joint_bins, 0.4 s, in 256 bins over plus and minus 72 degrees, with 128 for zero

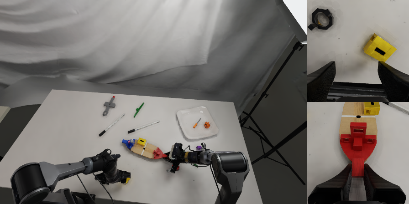R joints 8 111 -34 -83 -46 23, 277 -103 28, 20 74 -64, 97 -26 0, 18. L joints -45 87 -34 -10 43 -47, 123 142 40, -8 -6 -99, 14 -99 5, 70. Camera -70 -37 919, 64 3 -77, 9 -100 3

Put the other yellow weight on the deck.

128 128 128 128 128 128 11 117 124 130 141 123 131 180
